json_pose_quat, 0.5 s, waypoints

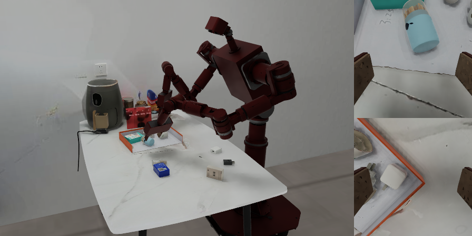R 372 -289 120, 12 -10 -99, -62 -78 0, 74. L 508 -41 82, 15 -59 -79, -97 -25 0, 73. Camera 986 1678 841, -32 -88 -34, -94 34 0
{"right": {"position": [0.372, -0.289, 0.120], "rotation": [0.028, 0.941, -0.328, 0.075], "gripper": 0.074}, "left": {"position": [0.508, -0.041, 0.082], "rotation": [0.199, 0.747, -0.581, 0.254], "gripper": 0.073}}

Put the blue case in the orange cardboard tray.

{"left": {"position": [0.549, 0.155, 0.068], "rotation": [0.256, 0.711, -0.600, 0.264], "gripper": 0.074}}
